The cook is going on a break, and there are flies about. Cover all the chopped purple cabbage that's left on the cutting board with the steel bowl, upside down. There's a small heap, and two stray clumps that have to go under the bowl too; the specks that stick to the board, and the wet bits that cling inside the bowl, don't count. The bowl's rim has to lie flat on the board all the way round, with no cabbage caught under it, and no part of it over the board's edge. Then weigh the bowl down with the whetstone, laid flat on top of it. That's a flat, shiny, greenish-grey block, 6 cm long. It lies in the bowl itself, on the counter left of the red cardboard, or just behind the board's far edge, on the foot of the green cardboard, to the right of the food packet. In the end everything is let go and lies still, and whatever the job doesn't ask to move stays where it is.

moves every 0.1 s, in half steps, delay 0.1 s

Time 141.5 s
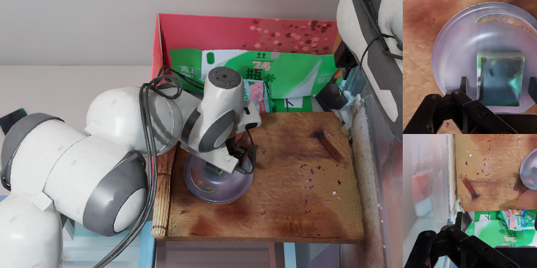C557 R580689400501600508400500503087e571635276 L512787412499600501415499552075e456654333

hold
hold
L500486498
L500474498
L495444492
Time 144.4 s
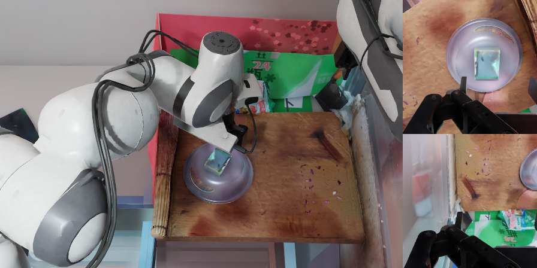C557 R580689400501600508400500503087e571635276 L509757408499600501415499552075e446642319

hold
hold
hold
hold
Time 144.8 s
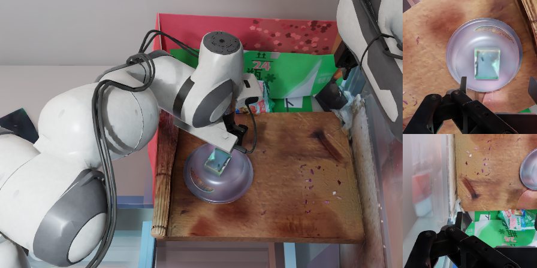C557 R580689400501600508400500503087e571635276 L509757408499600501415499552075e446642319

hold
hold
hold
hold
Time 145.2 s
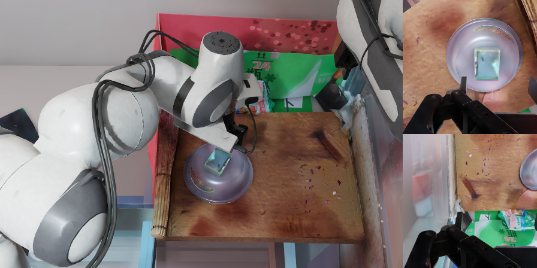C557 R580689400501600508400500503087e571635276 L509757408499600501415499552075e446642319

hold
hold
hold
hold
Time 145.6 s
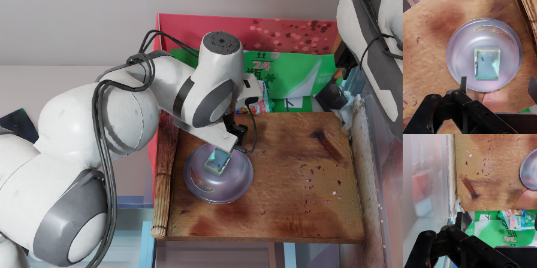C557 R580689400501600508400500503087e571635276 L509757408499600501415499552075e446642319

done
